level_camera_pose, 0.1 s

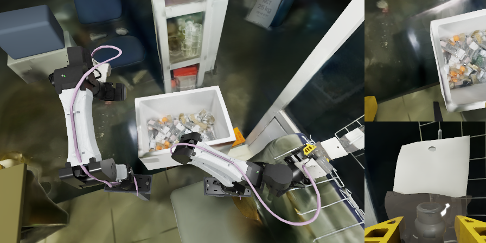R 440 567 193, 83 -19 53, 55 9 -83, 43. L -277 571 433, -1 87 48, 100 1 0, 94. Camera 1212, 1 88 48, 100 -1 0
R610642298583481553555509417043 L431643358499587548600501500094

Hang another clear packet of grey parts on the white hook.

R611639299575474561564506424000
